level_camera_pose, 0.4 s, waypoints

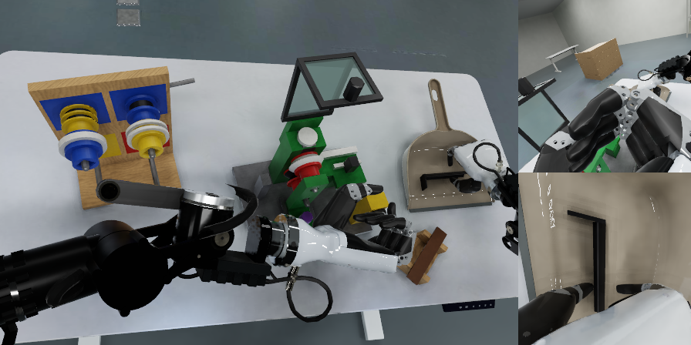R 597 740 369, -8 97 24, -16 -25 96, 27, tips -33 100 196, -38 151 215, -44 110 161, -64 116 153, -85 122 146. L 252 447 176, 60 19 77, 70 33 -63, 21, tips 40 111 193, 43 168 205, 46 120 151, 68 124 144, 89 128 137. Camera 762, 16 90 40, 98 -18 0
R649685342492597524484475596027t500500500i500500500m500500500r500500500l500500500 L563612294560519577570533437021t500500500i500500500m500500500r500500500l500500500

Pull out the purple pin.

R650673343493597524484475595032t500501500 L563612294560519578570533437026
